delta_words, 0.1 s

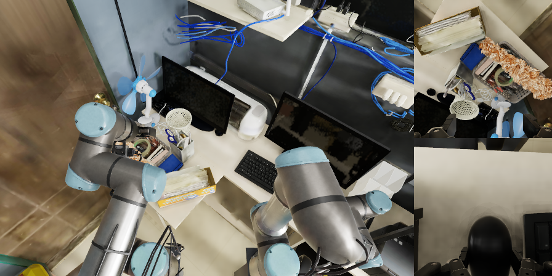R 606 1051 285, 6 100 7, -79 0 61, 58. L -230 662 468, 2 87 49, -100 1 1, 88. Camera 1086, 2 82 57, 100 -2 0

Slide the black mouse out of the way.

R left 3 near 12 tipaway 0 close 39
